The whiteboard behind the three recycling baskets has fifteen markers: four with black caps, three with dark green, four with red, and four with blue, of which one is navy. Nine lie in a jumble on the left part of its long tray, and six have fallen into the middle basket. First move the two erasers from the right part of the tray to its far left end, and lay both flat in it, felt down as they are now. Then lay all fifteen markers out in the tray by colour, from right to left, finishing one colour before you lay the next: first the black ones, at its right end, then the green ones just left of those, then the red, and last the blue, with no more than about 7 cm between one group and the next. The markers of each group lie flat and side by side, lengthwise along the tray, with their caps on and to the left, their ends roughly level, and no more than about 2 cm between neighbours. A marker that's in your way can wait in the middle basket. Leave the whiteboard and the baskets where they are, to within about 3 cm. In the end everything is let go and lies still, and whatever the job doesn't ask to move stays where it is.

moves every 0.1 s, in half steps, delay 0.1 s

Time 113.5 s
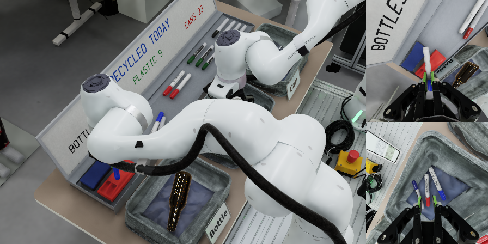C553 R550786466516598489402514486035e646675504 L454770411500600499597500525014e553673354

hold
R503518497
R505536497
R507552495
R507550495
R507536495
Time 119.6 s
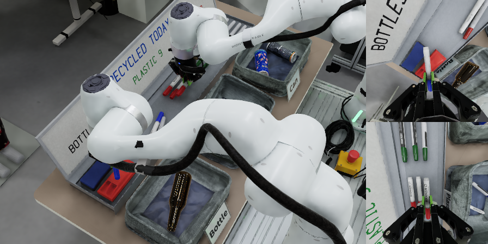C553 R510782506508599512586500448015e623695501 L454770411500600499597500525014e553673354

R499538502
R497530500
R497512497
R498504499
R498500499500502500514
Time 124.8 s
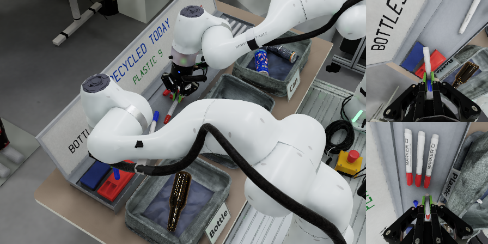C553 R504782491489599489593506463013e628690504 L454770411500600499597500525014e553673354

R576498590498520493490
R567500583497518495490
R559500571497516495490
R542500547498510496490
R529500531500506497490
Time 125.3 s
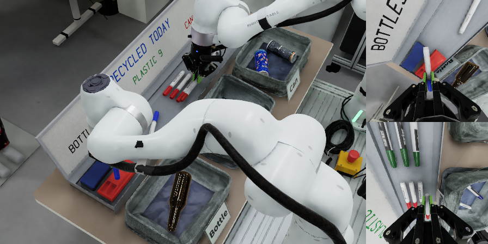C553 R520781511493599488586500449013e638680509 L454770411500600499597500525014e553673354

R513498513
R505500504
hold
hold
hold
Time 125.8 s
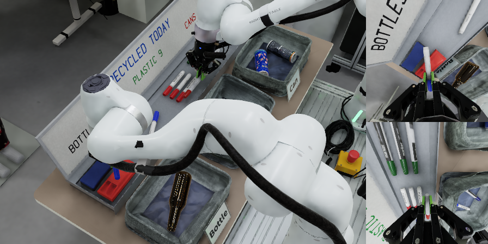C553 R522781512493599488586500448013e640679510 L454770411500600499597500525014e553673354

hold
R502516501 L506502518501506498490
R502532501 L511506534503512500490
R500540500 L518514566504522498490
R496532499 L520520583505530497490
R497514497 L527524604507536495490
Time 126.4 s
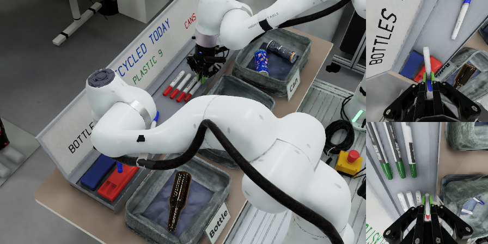C553 R522788512493599489585500448013e639680510 L458773423501600502600499509014e552675358

L530524612507540498490
R498500499499500502514 L532524616508542499490
L531524615508540499490
R500490500 L527524612510540498490
R500478500500500500496 L529524614508540499490
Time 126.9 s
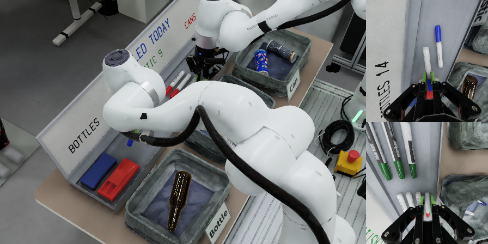C553 R522788512493599488585500448028e639680510 L466779452505600508596498471014e548681368

R501466498498500499489 L528520602508534499490
R500464500500500497491 L524518589506530499490
R500470503 L512512558506522499490
R500474503 L509508540503514500490
R502486501 L503502518501508498490
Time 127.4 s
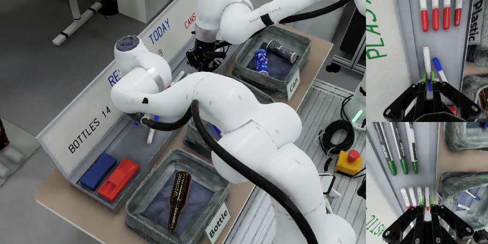C553 R522780512493599487586499448016e640679510 L472784472507599511586500449014e544689377

R500494500 L502498507
hold
hold
hold
hold
R509494515502498501505 L498516499499500502490
